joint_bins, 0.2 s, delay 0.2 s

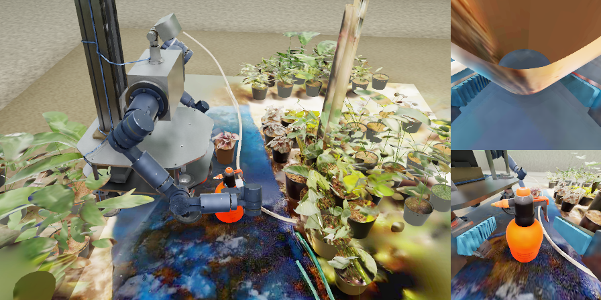R joints 133 -83 67 49 90 -95 86, 356 -176 272, -30 89 -34, 95 32 0, 81. L joints -51 -70 92 -86 -107 32 114, 231 397 27, 60 -54 -59, -67 -75 1, 89. Camera 461 -1558 1410, -9 82 -56, 99 11 0

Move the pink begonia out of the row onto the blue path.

128 128 128 128 128 128 128 222 128 128 128 128 128 128 128 255
